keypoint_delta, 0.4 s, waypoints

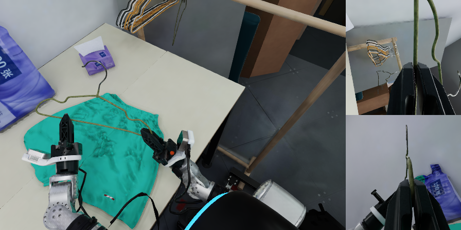R -72 487 264, -66 -65 37, 5 45 89, 4. L -266 460 288, -12 -34 93, 11 -94 -33, 3. Camera 684, 0 84 55, 100 0 0

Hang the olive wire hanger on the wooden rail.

R499499501502500504502496496 L500499500503481494498520508
